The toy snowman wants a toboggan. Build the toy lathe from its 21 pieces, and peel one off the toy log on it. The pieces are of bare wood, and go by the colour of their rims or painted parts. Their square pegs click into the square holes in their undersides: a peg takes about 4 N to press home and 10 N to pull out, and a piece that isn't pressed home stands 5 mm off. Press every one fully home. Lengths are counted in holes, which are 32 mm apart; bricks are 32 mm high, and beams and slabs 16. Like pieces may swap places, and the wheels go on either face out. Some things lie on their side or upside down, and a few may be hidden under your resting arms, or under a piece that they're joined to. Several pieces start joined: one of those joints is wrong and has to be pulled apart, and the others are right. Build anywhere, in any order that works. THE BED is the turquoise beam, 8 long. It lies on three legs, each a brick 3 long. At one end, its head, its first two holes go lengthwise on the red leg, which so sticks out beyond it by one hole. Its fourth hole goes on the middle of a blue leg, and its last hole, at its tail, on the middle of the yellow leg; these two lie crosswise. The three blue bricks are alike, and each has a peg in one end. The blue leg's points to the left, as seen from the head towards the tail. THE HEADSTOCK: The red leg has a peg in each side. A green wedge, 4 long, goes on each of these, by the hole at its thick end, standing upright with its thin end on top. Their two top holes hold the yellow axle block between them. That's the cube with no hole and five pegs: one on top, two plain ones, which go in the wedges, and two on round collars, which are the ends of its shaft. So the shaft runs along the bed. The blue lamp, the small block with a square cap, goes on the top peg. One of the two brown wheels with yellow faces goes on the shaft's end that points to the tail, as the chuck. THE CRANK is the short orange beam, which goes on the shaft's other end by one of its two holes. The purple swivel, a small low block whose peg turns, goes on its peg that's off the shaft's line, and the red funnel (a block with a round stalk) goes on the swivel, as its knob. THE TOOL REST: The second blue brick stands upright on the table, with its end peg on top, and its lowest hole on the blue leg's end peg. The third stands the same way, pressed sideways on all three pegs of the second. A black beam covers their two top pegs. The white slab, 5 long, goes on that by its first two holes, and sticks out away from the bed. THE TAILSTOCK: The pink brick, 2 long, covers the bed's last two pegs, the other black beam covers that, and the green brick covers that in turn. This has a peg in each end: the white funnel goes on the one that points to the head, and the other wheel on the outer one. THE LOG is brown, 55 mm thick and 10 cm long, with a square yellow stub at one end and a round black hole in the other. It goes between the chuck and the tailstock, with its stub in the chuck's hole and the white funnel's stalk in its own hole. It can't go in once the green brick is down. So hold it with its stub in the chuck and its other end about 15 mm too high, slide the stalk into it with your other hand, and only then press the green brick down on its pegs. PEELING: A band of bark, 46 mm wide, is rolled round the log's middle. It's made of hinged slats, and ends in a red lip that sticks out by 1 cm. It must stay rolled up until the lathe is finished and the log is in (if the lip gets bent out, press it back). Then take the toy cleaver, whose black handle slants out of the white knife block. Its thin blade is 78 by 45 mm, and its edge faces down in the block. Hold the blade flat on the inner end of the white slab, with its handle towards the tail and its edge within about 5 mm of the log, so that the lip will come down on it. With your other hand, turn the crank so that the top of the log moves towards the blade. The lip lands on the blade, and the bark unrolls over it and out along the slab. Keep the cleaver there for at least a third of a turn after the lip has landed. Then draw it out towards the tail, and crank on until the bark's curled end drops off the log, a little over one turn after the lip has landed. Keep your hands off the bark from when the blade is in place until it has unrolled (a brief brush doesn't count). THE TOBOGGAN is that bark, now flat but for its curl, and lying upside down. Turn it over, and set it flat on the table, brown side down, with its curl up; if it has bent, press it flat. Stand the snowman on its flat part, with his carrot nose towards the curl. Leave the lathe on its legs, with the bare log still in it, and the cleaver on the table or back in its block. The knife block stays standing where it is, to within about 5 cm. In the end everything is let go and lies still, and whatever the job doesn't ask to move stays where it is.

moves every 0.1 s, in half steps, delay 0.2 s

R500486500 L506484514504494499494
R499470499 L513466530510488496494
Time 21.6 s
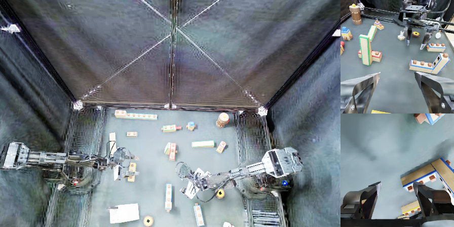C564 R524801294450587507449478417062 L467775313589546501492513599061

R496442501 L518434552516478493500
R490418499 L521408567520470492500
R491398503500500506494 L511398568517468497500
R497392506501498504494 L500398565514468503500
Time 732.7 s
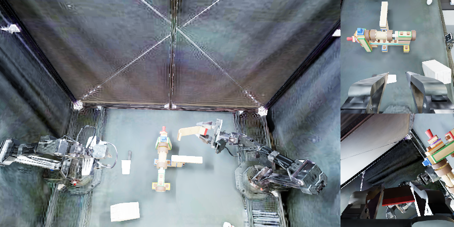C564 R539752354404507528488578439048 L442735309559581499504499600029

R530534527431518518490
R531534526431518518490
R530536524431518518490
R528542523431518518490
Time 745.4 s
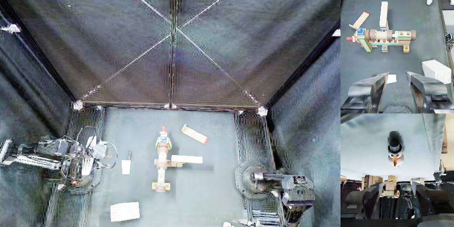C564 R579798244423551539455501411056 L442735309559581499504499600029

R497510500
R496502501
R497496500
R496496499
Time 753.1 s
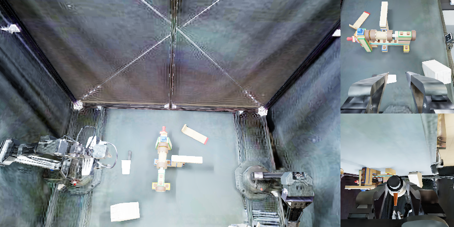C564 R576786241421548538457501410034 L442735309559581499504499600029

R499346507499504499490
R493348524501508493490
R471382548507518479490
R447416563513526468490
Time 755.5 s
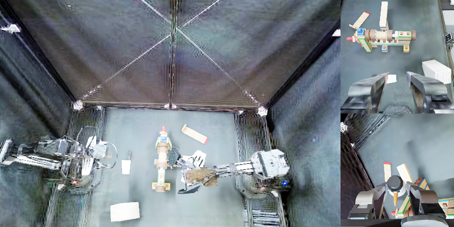C564 R538755313530587540454550427034 L442735309559581499504499600029

R502500613467508501490
R508500616469508505490
R516500616469506508490
R520500618469506511490
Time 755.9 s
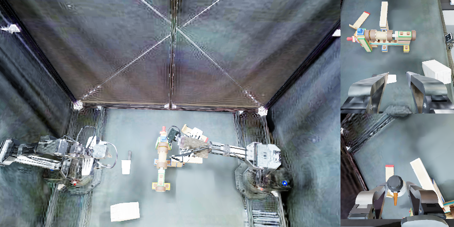C564 R539756334536591520451536421034 L442735309559581499504499600029

R526514620469506511490
R530530622469506508490
R522568599469506500490
R511602576468506490490
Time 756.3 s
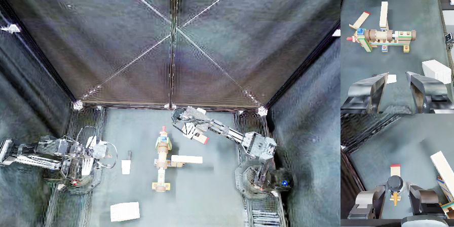C564 R545758355534594500447519417034 L442735309559581499504499600029

R495626541470502481490
R490636518472500477490
R491632503476498479490
R497626497479498479490
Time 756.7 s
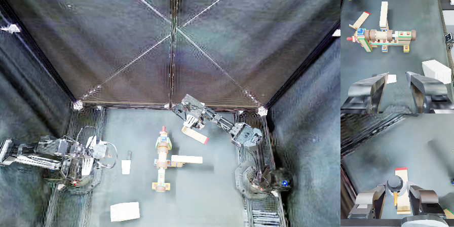C564 R549778367544588480445509417034 L442735309559581499504499600029

R496590499487498490490
R494560497494498497490
R493534499
R494524497
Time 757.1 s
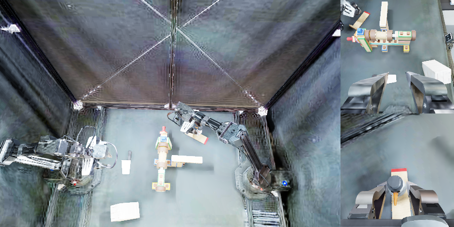C564 R549798367554579471446506416034 L442735309559581499504499600029

R493514499
R493506499
R496500499
R493496499
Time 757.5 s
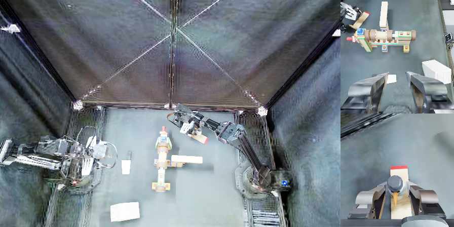C564 R549802367555578470446506416034 L442735309559581499504499600029

R493498499
R493498499
R494498500
R494496500
R494498497
R496496499
R497496500
R497496500
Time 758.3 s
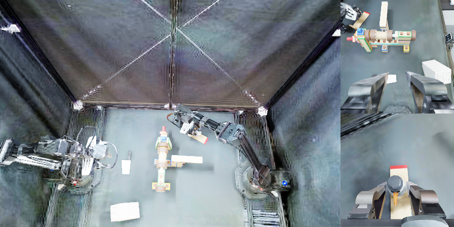C564 R549803367554578470446506416034 L442735309559581499504499600029

R497496500
R497496500
R497496500
R497496500
R497496500
R497496500
R497496500
R497496500
R497496500
hold
R497496500
R497496500
R497496500
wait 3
R501504501
R500508503
R501510501
R503514500
R503518500
R504518499
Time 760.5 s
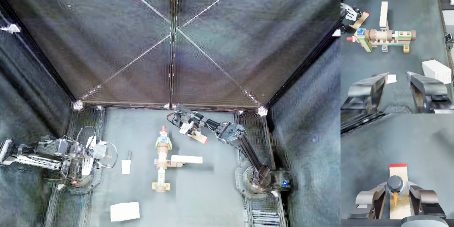C564 R548803367553580471446505416034 L442735309559581499504499600029

R506522497
R507528499
R509528497
R510530496496500496490
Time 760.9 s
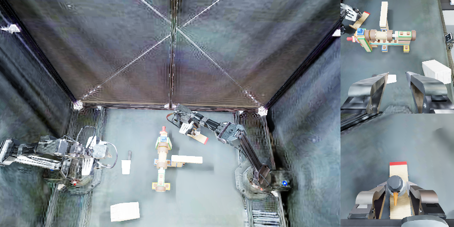C564 R547804368552581472446505416034 L442735309559581499504499600029

R510532496494500494490
R510530496494500494490
R510530496494500494490
R509530494496500496490
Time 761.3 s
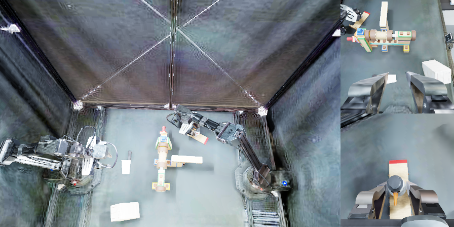C564 R547806368552581472447505416034 L442735309559581499504499600029

R510530496
R510532496496502496490
R510532496496502493490
R511530494496500493490
